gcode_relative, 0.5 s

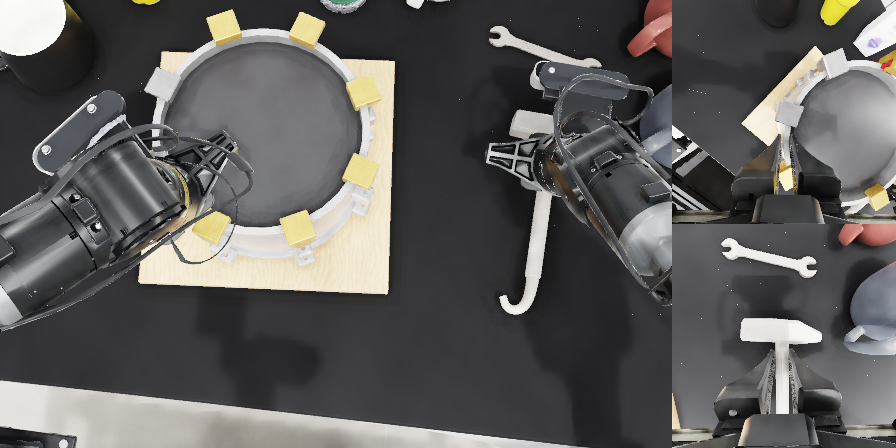R 363 -228 31, 34 -7 -94, -10 -99 4, 15. L 266 129 136, 26 5 -96, 71 -69 15, 9. Camera 101 -26 800, 22 2 -97, 8 -100 0

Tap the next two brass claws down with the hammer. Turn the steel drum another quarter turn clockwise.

T1 G91 G1 X-0.9 Y-0.3 Z-12.4 A-0.1 B-0.1 C0.0 S0.0
T2 G91 G1 X0.0 Y0.0 Z0.0 A0.0 B0.0 C0.0 S0.0
